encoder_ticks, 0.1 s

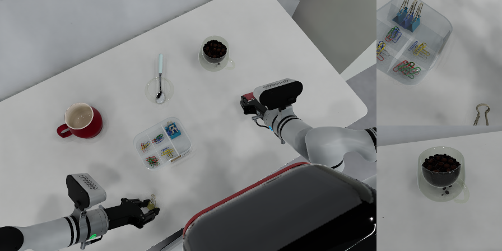R joints 0 92 -156 -110 -31 70 99, 301 -284 65, 68 -19 -71, -27 -96 0, 31. L joints -22 -89 133 66 -110 -61 68, 206 111 53, -17 -66 -73, -86 -26 44, 31. Camera 124 46 806, 27 -18 -95, -55 -83 0
2050,3099,275,800,1700,2845,3173,31,1793,1038,3565,2795,797,1358,2821,31

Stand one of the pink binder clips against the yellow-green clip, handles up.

2049,3100,275,800,1699,2846,3172,0,1836,983,3535,2748,771,1353,2984,0
